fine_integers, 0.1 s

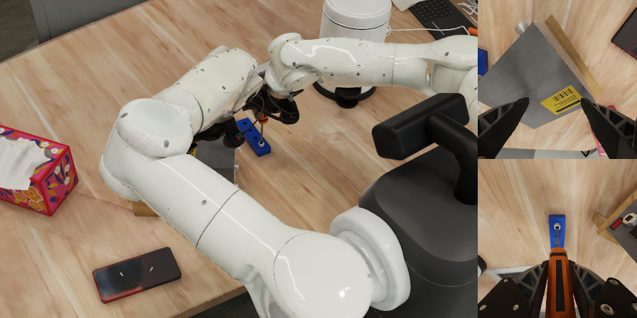R 590 -147 123, 45 -6 -89, 12 99 0, 24. L 534 65 179, 36 13 -92, -28 96 2, 75. Camera -272 488 1072, 58 -38 -72, -55 -84 1
59011,-14695,12336,1642,26693,-409,2387,53397,6541,17907,-3853,27240,1068,7488

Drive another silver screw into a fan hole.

59101,-14701,12564,1627,26664,-437,0,53370,6527,17897,-3843,27249,1068,7446
